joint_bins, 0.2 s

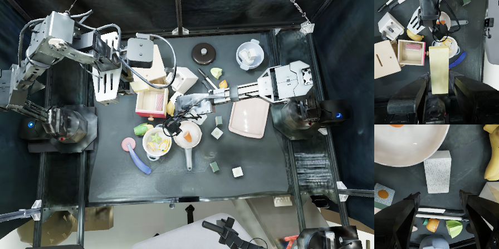R joints -1 28 -5 -11 76 -41, 44 -40 58, 19 -17 -97, 71 70 2, 51. L joints 1 2 -44 -4 115 -2, -4 125 445, -5 -30 -95, -100 0 5, 25. Camera -235 -3 981, 23 -1 -97, -6 -100 -1

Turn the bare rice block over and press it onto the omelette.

128 128 128 128 128 128 223 128 128 128 128 127 128 0
